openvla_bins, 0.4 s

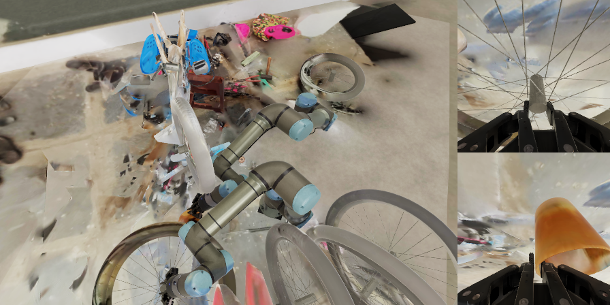R -189 289 1492, -64 45 63, 4 83 -56, 11. L -254 528 1175, -54 40 74, -7 85 -51, 33. Camera 1590, 0 -52 -86

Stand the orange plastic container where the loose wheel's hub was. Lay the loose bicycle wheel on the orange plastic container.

121 152 143 128 130 131 1 128 128 128 128 128 128 0
